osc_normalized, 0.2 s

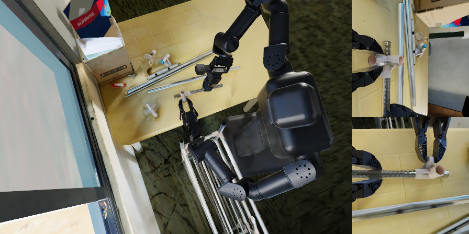R 269 -303 31, 31 22 -93, 5 -98 -21, 21. L 405 -250 21, 5 -95 -31, -100 -6 2, 27. Camera 525 188 1382, -4 -25 -97, -98 17 0

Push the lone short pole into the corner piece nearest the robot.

[0.000, -0.001, 0.001, 0.000, 0.000, 0.000, 1.00, 0.000, 0.000, 0.000, 0.000, 0.000, 0.000, 1.00]
